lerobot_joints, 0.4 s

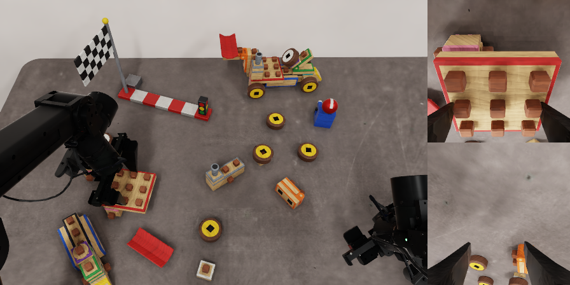R joints 0 57 41 -48 0 151, 238 -308 107, 42 -1 -91, -43 88 -21, 49. L joints -14 116 93 -64 14 -92, 369 168 67, -6 -25 -97, 98 -20 0, 77. Camera 19 -5 714, 58 -3 -81, -4 -100 0
{"right_j1.pos": 0.3, "right_j2.pos": 57.0, "right_j3.pos": 41.0, "right_j4.pos": -47.6, "right_j5.pos": 0.2, "right_j6.pos": 151.5, "right_grip.pos": 56, "left_j1.pos": -14.3, "left_j2.pos": 116.2, "left_j3.pos": 92.8, "left_j4.pos": -64.5, "left_j5.pos": 14.4, "left_j6.pos": -92.0, "left_grip.pos": 88}

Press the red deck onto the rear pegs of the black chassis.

{"right_j1.pos": 0.3, "right_j2.pos": 57.0, "right_j3.pos": 41.0, "right_j4.pos": -47.6, "right_j5.pos": 0.2, "right_j6.pos": 151.5, "right_grip.pos": 56, "left_j1.pos": -14.4, "left_j2.pos": 116.2, "left_j3.pos": 92.4, "left_j4.pos": -63.8, "left_j5.pos": 14.3, "left_j6.pos": -92.5, "left_grip.pos": 73}
